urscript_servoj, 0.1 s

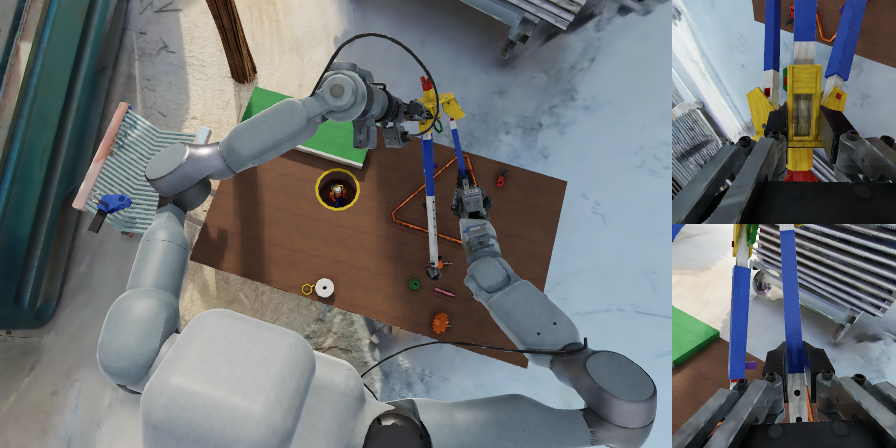R joints -147 -26 70 103 69 22 24, 601 -259 407, 89 33 -32, 42 -86 29, 14. L joints -8 -74 31 -74 38 -27 58, 659 -129 512, 40 -58 -71, -2 77 -64, 22. Camera 115 -83 1541, 23 7 -97, 30 -95 0
servoj([-2.5648, -0.4528, 1.2172, 1.7914, 1.2129, 0.3871, 0.4113]) # right
rq_move(220) # right
servoj([-0.1420, -1.2926, 0.5360, -1.2895, 0.6686, -0.4756, 1.0039]) # left
rq_move(199) # left

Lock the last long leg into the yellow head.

servoj([-2.5616, -0.4531, 1.2191, 1.7875, 1.2060, 0.3905, 0.4079]) # right
rq_move(255) # right
servoj([-0.1414, -1.2932, 0.5365, -1.2881, 0.6670, -0.4796, 1.0032]) # left
rq_move(255) # left
